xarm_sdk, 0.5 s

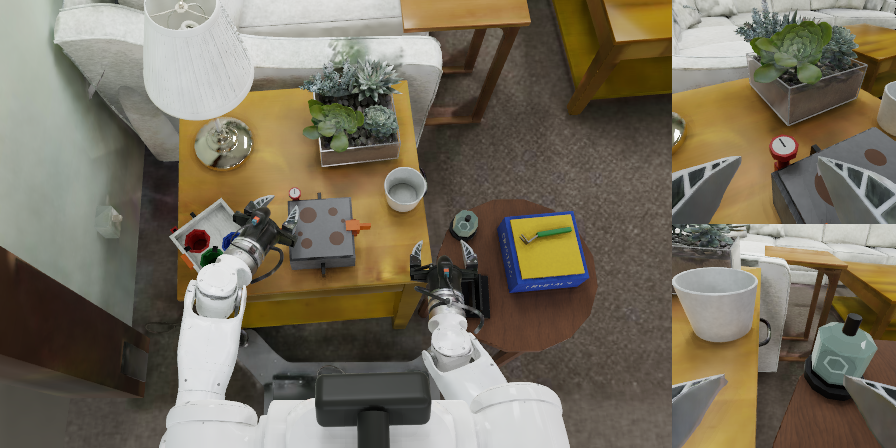R 438 -219 46, 91 -9 -41, -6 -99 8, 95. L 527 143 123, 80 -40 -44, -44 -90 1, 56. Camera -11 26 1423, 35 0 -94, -4 -100 -1
right.set_servo_cartesian([438.5, -218.7, 46.2, 168.6, -65.1, 6.8])
right.set_gripper_position(743)
left.set_servo_cartesian([527.0, 142.8, 122.6, 178.9, -63.6, -25.3])
left.set_gripper_position(440)

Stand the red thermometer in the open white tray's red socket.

right.set_servo_cartesian([444.3, -254.4, 48.9, 177.0, -56.0, -4.9])
right.set_gripper_position(721)
left.set_servo_cartesian([542.5, 133.7, 126.4, 179.9, -60.2, -29.0])
left.set_gripper_position(391)
